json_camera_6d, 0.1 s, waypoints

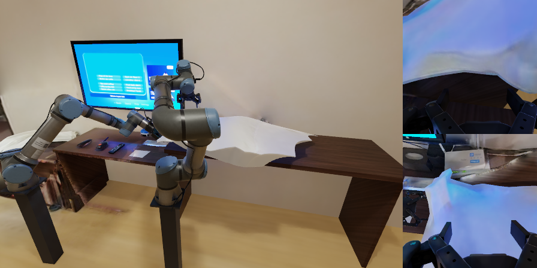R -73 -174 1340, 8 63 77, 99 2 -11, 88. L -256 35 1536, 81 57 13, -12 38 -92, 88. Camera 639, 0 -92 -39
{"right": {"position": [-0.073, -0.174, 1.340], "rotation": [0.089, -0.777, 0.623, 0.993, 0.022, -0.114], "gripper": 0.088}, "left": {"position": [-0.256, 0.035, 1.536], "rotation": [0.574, -0.728, -0.375, -0.121, 0.377, -0.918], "gripper": 0.088}}

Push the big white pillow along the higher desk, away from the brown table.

{"right": {"position": [-0.073, -0.174, 1.340], "rotation": [0.088, -0.777, 0.623, 0.993, 0.022, -0.114], "gripper": 0.088}, "left": {"position": [-0.232, 0.036, 1.528], "rotation": [0.571, -0.728, -0.379, -0.129, 0.377, -0.917], "gripper": 0.088}}
